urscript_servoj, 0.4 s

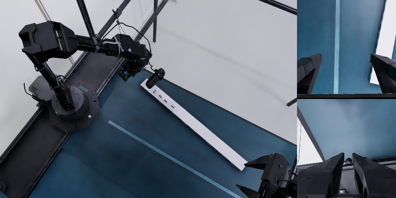R joints 51 2 36 18 60 53, -253 -332 71, -7 -27 -96, 98 -21 -1, 9. L joints -21 -41 48 18 47 -30, -50 197 220, 0 -63 -78, -100 -1 0, 62. Camera 137 -27 950, -33 -19 -93, -50 87 0
servoj([0.8950, 0.0398, 0.6297, 0.3173, 1.0440, 0.9305]) # right
rq_move(219) # right
servoj([-0.3658, -0.7179, 0.8367, 0.3170, 0.8290, -0.5179]) # left
rq_move(2) # left

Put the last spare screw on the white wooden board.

servoj([0.6746, 0.2663, 0.3796, 0.2667, 1.1014, 0.7654]) # right
rq_move(226) # right
rq_move(0) # left
